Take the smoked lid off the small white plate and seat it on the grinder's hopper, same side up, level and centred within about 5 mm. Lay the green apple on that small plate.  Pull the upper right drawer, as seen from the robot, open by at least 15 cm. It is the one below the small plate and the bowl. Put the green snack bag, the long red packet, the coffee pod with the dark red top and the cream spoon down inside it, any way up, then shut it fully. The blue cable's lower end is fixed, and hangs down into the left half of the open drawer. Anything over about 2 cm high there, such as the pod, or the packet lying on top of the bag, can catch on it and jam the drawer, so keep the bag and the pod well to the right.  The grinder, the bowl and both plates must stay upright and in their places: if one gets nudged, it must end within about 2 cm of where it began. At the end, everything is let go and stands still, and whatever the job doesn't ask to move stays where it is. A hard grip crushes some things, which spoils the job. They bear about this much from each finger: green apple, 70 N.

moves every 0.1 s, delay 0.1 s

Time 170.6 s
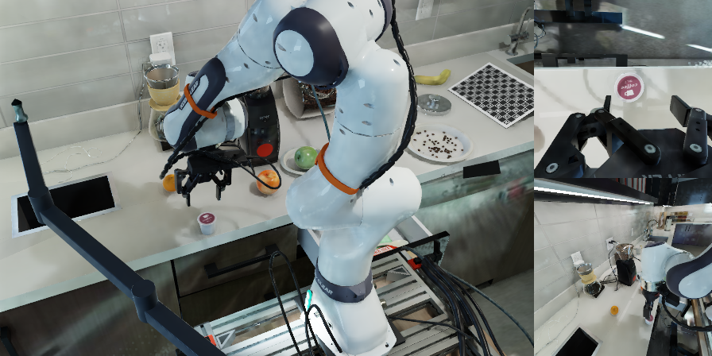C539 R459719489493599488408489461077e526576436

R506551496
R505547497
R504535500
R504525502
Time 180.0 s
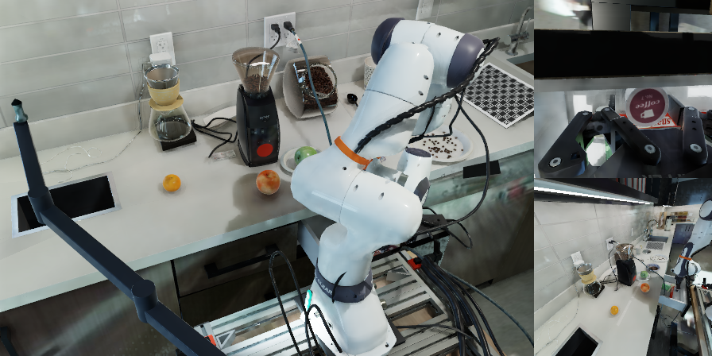C539 R593777499494599488408489462067e578606480

R498452502
R501432498
R504417496
R521413488500500503460
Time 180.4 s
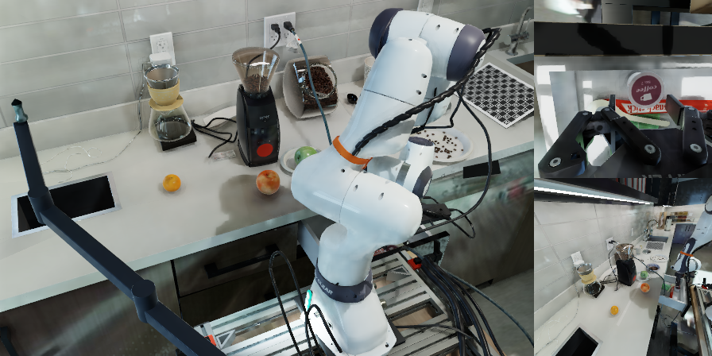C539 R594765502494599489408490462067e575597472

R536415480501499505460
R549431468502499507460
R554446461503499509460
R548471457503499509460
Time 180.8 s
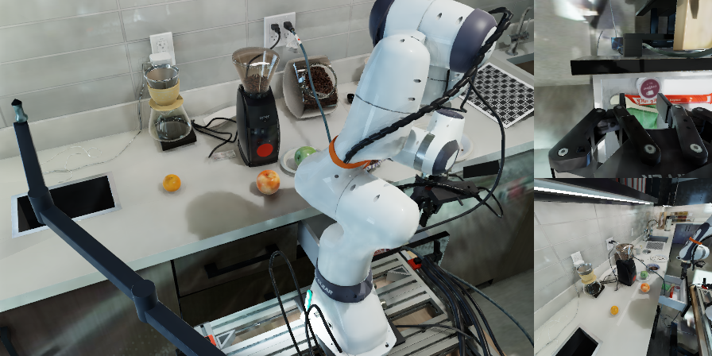C539 R610744496491599491408488463035e572585456

R542491459503498508464
R523519475502498507474
R508540489501498506483
R497551503500498505492
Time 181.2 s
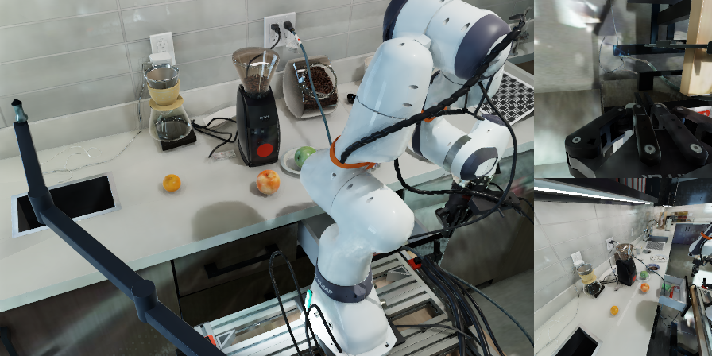C539 R622744484487599493408485463000e577585450

R494555510501498503500
R494543515
R494530519
R493516523
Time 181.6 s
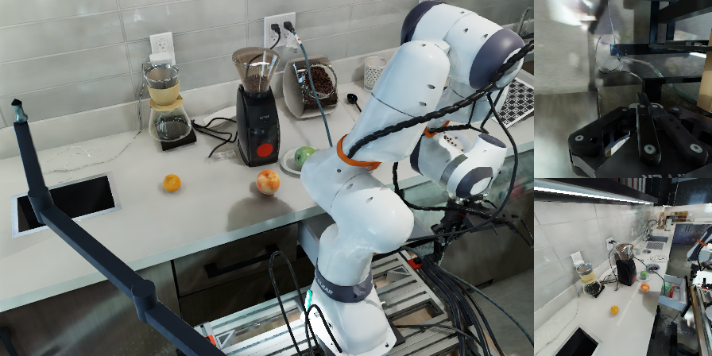C539 R620758486485599492409483462000e585592456

R492507526
R490503528502500501500
R489502529
R483504541506502504500
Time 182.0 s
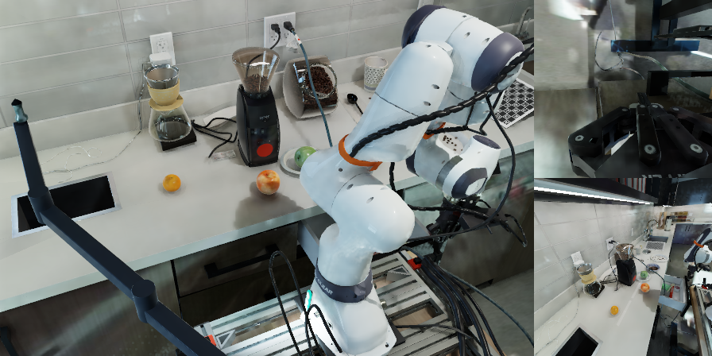C539 R619759490484599493410483460000e587595458

R478507553510502506500
R473509564514502507500
R472511568517501508500
R472513568520501510500
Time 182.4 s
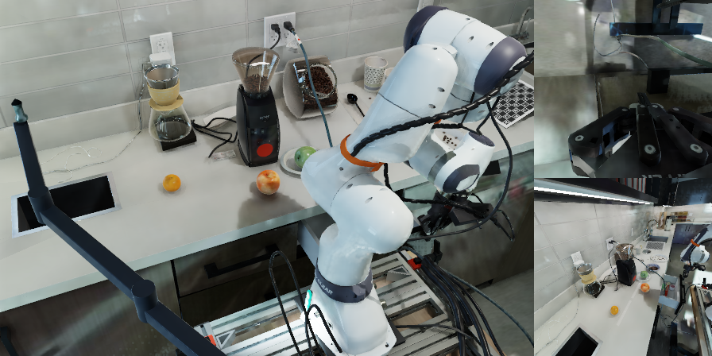C539 R613760504480598504409483461000e590597458

R473515566522501511500
R474516563524501511500
R475516561525501511500
R478514554520501509500
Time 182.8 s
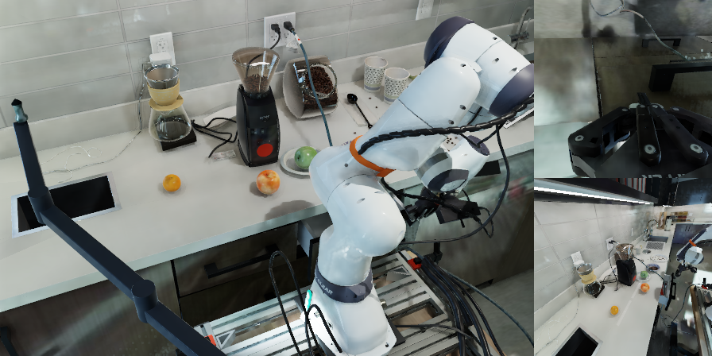C539 R606762521471593524410483459000e599605453

R480512549515501507500
R481509543510500505500
R481506541506499503500
R483504534504499502500
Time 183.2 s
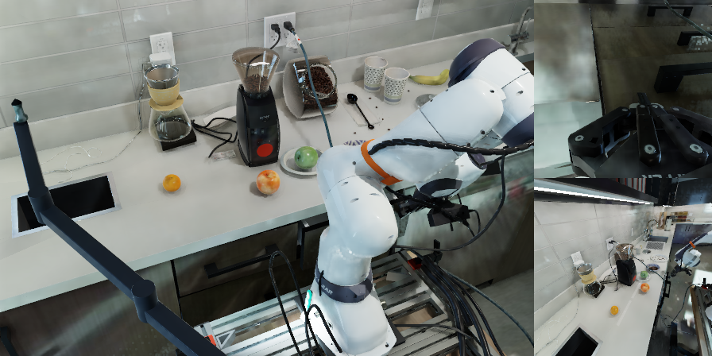C539 R602765531467588535411483459000e608613449

R485503528
R487503522
R489503519
R489503518
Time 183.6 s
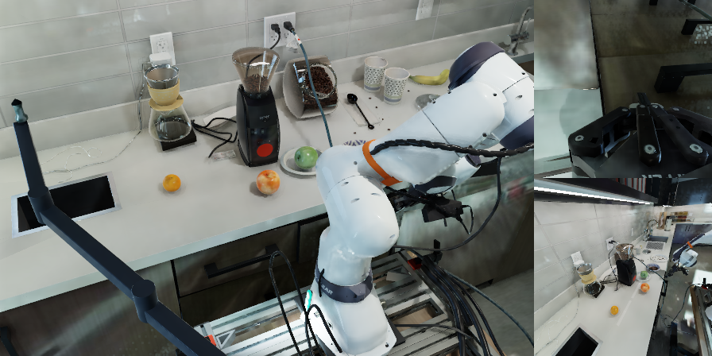C539 R600765536466587536411483458000e608615451

R489503518
R489503518
R489503518
R490503516
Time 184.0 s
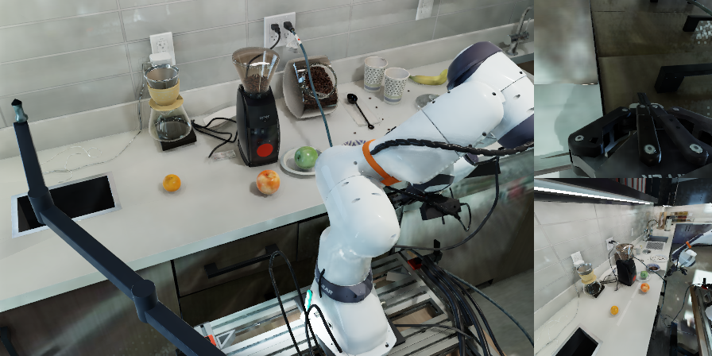C539 R599765538466587537411483457000e608616453

R491503514
R492503511
R493503510
R493503508
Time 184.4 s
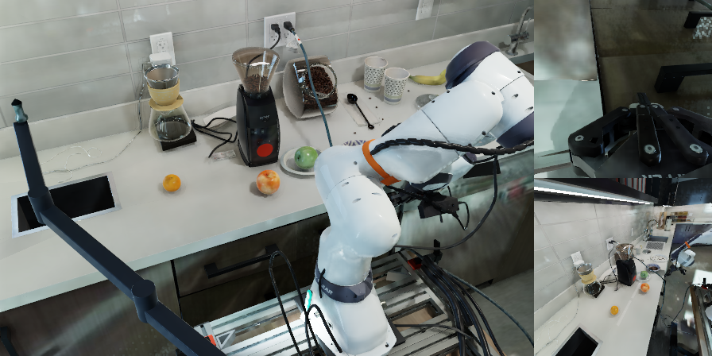C539 R598765540466586537411483458000e608616454

R495503505
R495502504
R495501504
R495500504
